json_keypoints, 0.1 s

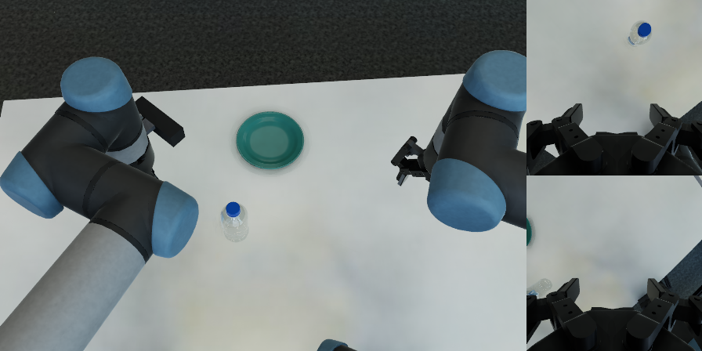R 329 -254 350, -2 0 -100, -66 -75 2, 85. L 360 212 305, -3 0 -100, -66 -75 2, 85. Camera 2 10 1053, 46 0 -89, -1 -100 0
{"right": {"points": [330.9, -253.9, 469.8, 363.5, -215.2, 349.0, 293.9, -293.7, 350.7]}, "left": {"points": [363.7, 212.2, 424.5, 325.0, 172.9, 305.7, 394.5, 251.5, 303.4]}}

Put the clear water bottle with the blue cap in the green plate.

{"right": {"points": [330.8, -253.9, 469.7, 363.4, -215.2, 348.9, 293.8, -293.7, 350.5]}, "left": {"points": [395.8, 140.9, 356.0, 358.6, 102.3, 236.5, 428.2, 180.9, 235.6]}}
